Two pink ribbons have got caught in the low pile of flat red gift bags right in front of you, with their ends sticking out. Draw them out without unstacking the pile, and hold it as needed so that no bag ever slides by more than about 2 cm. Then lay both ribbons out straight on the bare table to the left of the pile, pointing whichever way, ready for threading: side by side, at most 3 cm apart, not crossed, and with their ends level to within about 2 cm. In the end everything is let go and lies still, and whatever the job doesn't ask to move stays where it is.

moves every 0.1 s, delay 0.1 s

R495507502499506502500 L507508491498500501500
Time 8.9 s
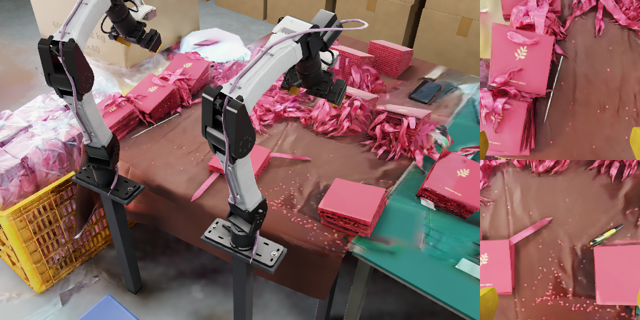C540 R548654500524587543587500451094 L427656568523588542588500453094

R491514504499511504500 L513516482497500502500
R483526507498521508490 L523528466494500503490
R479531508498530510490 L528532457494498503490
R477533508498537511488 L531535452494496504487
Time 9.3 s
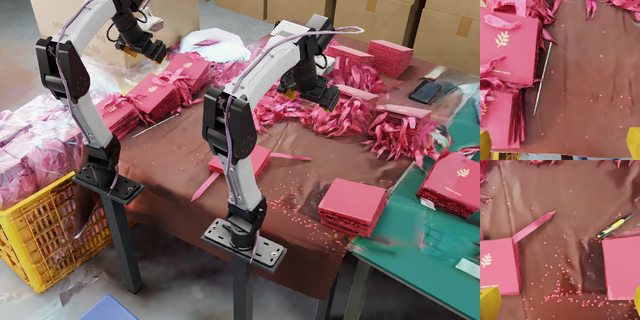C540 R541664504521591535579505439084 L436667555521593532585499447083

R479534508498541510493 L531537453494494504492
R481535508498544510489 L531538455494491504489
R481538509497545511493 L531539456494490504492
R481541510496546512490 L531539457494489504489
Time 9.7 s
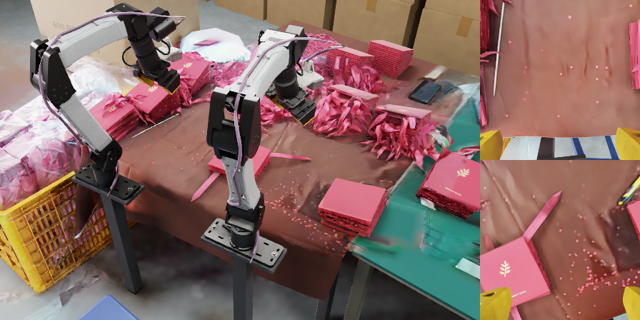C540 R533676507521595523551510415071 L447681536515597521583500444069

R480541509496545511493 L532540457494489504492
R479541509496545511489 L533542457493489504489
R477540508496545511492 L535544456493489504492
R477541508496544511489 L536543455493489504489
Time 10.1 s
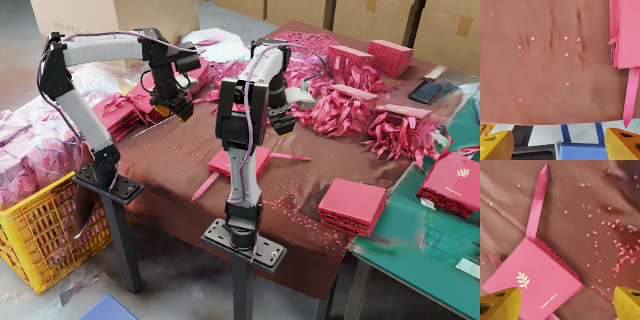C540 R526688511516598512518509402059 L456693521508599514583501445057

R474541508496543512493 L538543454492490503492
R473541508495542513490 L538543452491491503489
R472540509495542513493 L537543451490492503492
R475535507495537511493 L531536457491493503492
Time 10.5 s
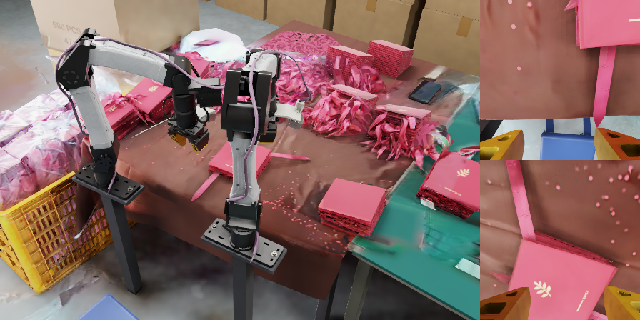C540 R519701515508600504478506403046 L467707505501600506585503447043

R478529504496531510500 L526529465492493502500
R485517500497521506500 L517514480495494500500
R491509497497513504500 L511503490497495499500
R495505494496507502500 L506497496499496499500
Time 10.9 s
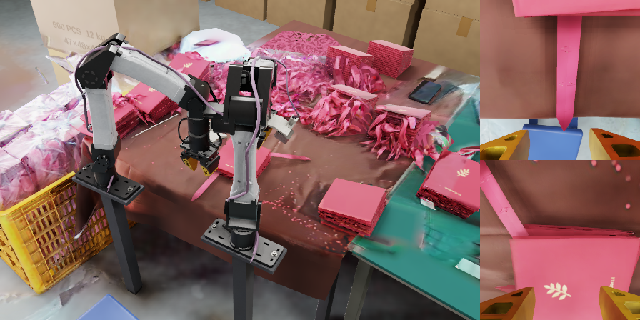C540 R514707518501600504456504410043 L473716497499600500587501450039

R497504492495504501500 L503496498
R497504491495502501500 L501497498
R497504491495501500500 L500497498
R498504491495501500500 L499499499
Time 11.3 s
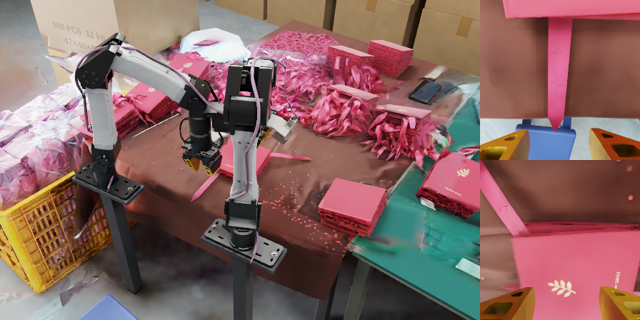C540 R513707518500600503453503412043 L475715496501600500588499452039

R498503491495500500500 L497500500
R500502492496500500500 L496501500
R500501495 L497500500
R500500497
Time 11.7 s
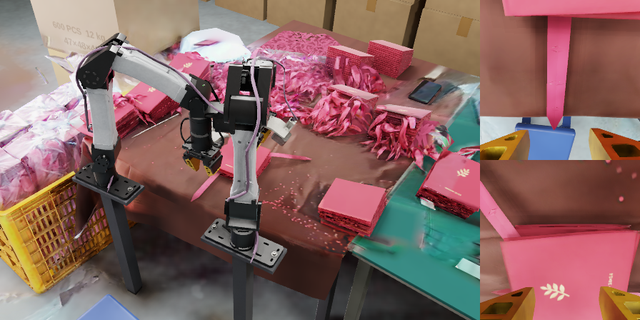C540 R513708516499600500452500412043 L474715496499600500588501452039

hold
hold
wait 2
R501509500502499499500 L499513498500503499495
R501519500504499498500 L498525496500505499495
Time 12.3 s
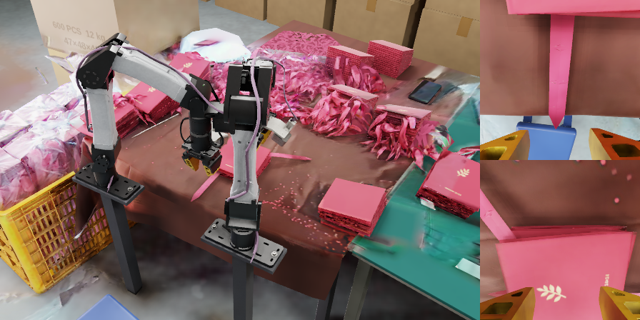C540 R513709516499600499452498412043 L474715496499600500588501452037

R502528501507499497500 L497536495500506500494
R503529507511499496500 L497541495500507500500
R504520513513499496500 L501535497500506498500
R505512518514499496500 L503528498500504497500
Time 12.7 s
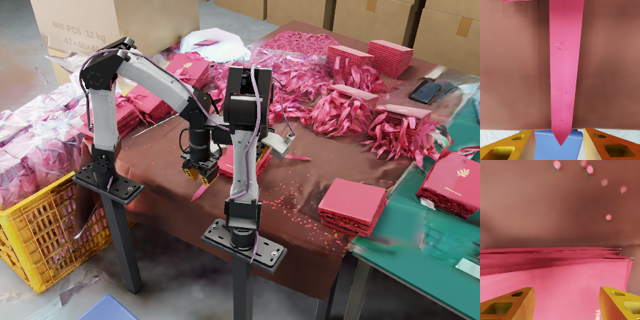C540 R512721510500600496453497412043 L471726494496600500586504448032

R505505520513500497500 L505521499500503497500
R504504518511500497500 L504518500500502497500
R503506515509500498500 L501516500
R503508511508500498500 L499515501
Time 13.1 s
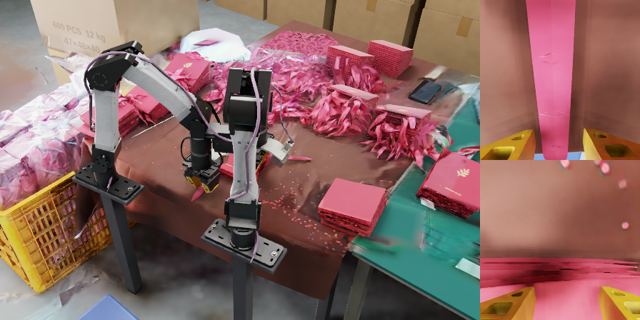C540 R513724512502600501453502412043 L473730494498600500585501448032

R502506510507500499500 L498511501500502499494
R501505509505500499500 L498509501500502500494
R501505508504500500500 L497507501500502500489
R501504507503500500500 L496507501500502500489
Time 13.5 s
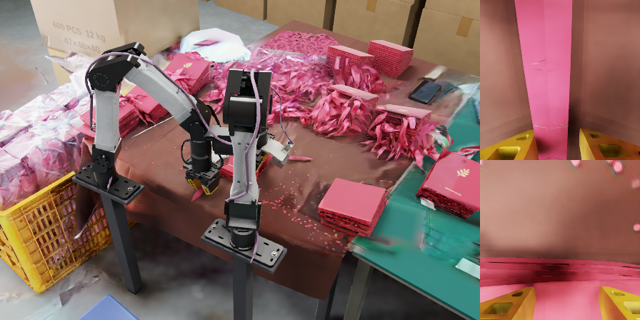C540 R513724513504600505453506412043 L474732494499600500585501448020

R500505506 L496507501500502501489
R500504505 L496507501500502501491
R500504504 L495506501500501501493
R500504503 L495506501500501501495
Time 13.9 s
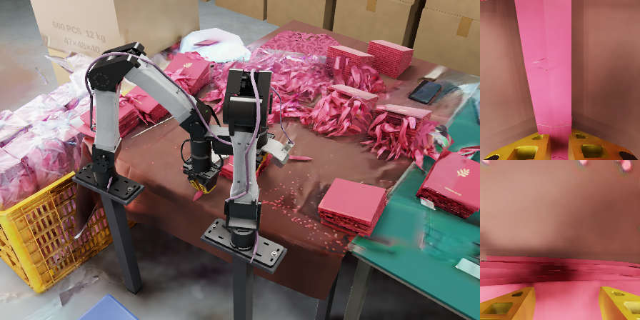C540 R513724514504600507453508412043 L474732494499600500585500447005

R499504502 L495507501500501501495
R499504501 L495506500
R499504501 L495506500
R499504501 L495506500
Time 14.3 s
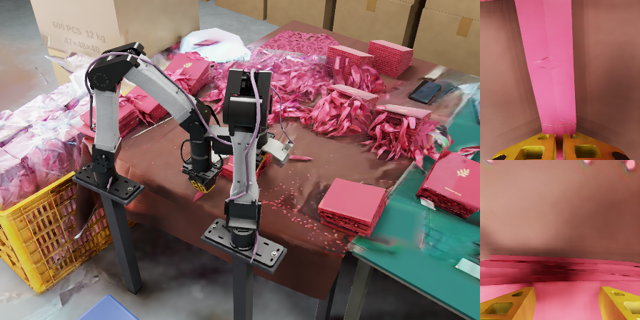C540 R514724514504600507453508412043 L474732494500600500584500446003

R499504500 L495506500
R499504500 L495506500500500501504
R499504500 L495506500
R499504499 L495506500
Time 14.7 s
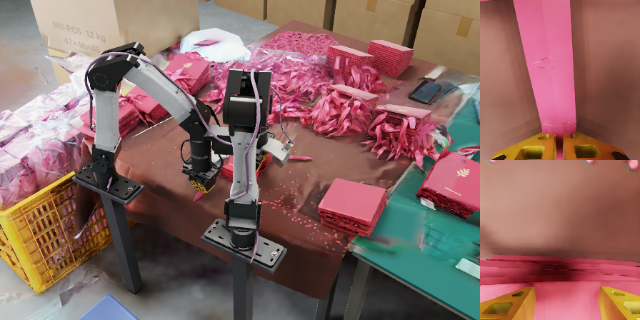C540 R514724515505600508453509412043 L474732494500600500584500446003

R499504499 L495506500
R499504499 L495506500
R499504499 L495506501
R498504498 L495506500
R498505498 L495506500
R499505498 L495506500
R498505498 L495506500
R499505497 L495506500
R499505497 L495506500
R499506497 L495506500
R498506497 L495506500
R499506497 L491499489
R498506497 L487492478
